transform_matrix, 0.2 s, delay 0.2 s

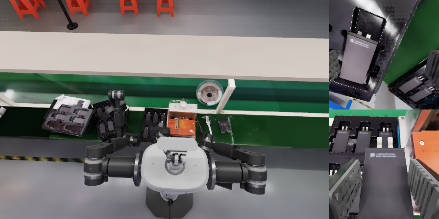R 396 94 170, 71 -1 -70, -1 -100 0, 41. L 473 434 191, -2 0 -100, 67 -74 -1, 80. Camera -175 31 1445, 49 3 -87, 5 -100 -1
right matrix: 0.703 -0.010 0.712 0.396 -0.006 -1.000 -0.008 0.094 0.712 0.001 -0.703 0.170; gripper: 0.041
left matrix: 0.739 0.673 -0.018 0.473 0.673 -0.739 -0.002 0.434 -0.015 -0.010 -1.000 0.191; gripper: 0.080

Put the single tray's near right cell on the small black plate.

right matrix: 0.623 0.010 0.782 0.414 -0.023 -0.999 0.030 0.012 0.782 -0.037 -0.622 0.165; gripper: 0.029
left matrix: 0.738 0.674 -0.018 0.473 0.674 -0.739 -0.002 0.434 -0.015 -0.010 -1.000 0.191
